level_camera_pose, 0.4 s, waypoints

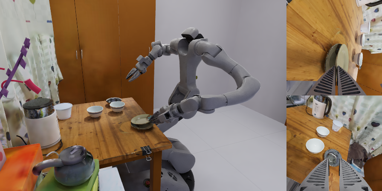R -117 395 1474, -71 65 -27, -60 -36 71, 31. L 51 551 1043, -63 58 52, -45 -82 36, 4. Camera 614, 0 34 94, 100 0 0
R471599618429565473440464571031 L513638511437558552455418536004

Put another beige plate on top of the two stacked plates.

R471599618429565473440464571032 L512640511437557552455418536017
